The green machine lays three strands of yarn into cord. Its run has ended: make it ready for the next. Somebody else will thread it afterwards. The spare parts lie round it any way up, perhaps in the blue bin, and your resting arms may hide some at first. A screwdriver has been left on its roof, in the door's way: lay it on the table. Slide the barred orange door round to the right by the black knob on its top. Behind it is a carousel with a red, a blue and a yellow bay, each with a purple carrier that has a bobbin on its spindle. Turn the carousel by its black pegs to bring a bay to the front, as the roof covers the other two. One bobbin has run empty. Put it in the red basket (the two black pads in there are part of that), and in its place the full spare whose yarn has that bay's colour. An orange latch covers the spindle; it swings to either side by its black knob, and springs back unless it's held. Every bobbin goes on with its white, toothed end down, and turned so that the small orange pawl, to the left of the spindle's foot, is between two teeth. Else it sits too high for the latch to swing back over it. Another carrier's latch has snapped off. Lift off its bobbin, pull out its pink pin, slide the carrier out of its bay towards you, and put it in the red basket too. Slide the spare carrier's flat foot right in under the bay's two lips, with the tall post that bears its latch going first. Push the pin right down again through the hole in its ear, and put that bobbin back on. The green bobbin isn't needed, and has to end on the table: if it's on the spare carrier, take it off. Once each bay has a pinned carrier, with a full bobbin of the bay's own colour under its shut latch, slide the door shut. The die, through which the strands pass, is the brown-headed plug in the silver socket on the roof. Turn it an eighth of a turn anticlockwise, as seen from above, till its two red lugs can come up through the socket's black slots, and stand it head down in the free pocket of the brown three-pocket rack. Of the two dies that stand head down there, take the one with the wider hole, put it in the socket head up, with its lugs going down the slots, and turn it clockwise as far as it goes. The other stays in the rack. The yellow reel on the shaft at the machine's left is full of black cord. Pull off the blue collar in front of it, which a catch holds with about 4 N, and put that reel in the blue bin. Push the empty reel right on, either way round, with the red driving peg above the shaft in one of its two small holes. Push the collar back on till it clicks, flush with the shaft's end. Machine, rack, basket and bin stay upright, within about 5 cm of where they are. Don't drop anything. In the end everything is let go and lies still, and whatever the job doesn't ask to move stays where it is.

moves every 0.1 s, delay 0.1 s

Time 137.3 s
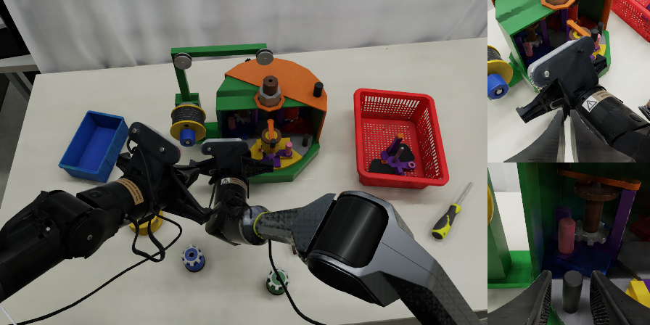C560 R488662361500534594600500500027 L475627322545564562581500442000

hold
hold
hold
R500500500500500500484
R500500500500500500484
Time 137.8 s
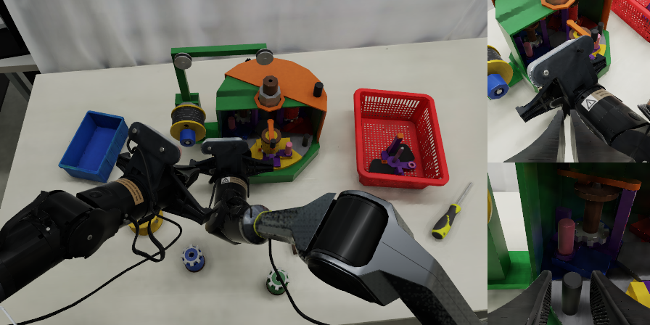C560 R488662361500534594600500500023 L475627322545564562581500442000

R500500500500500500493
hold
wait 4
R503500494499497500500
R507501488498493500500
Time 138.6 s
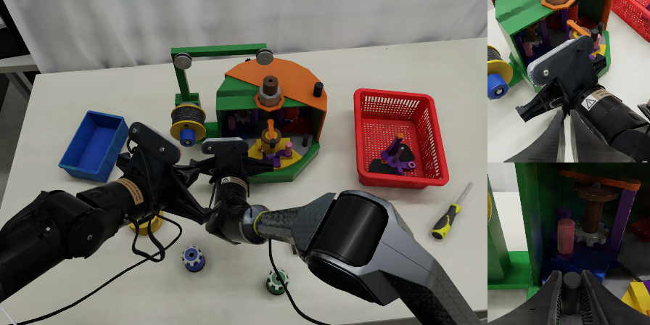C560 R488662361500534594600500500013 L475627322545564562581500442000

R513502483496490500500
R517502479495489499500
R521502480494491500500
R524502481494493500500
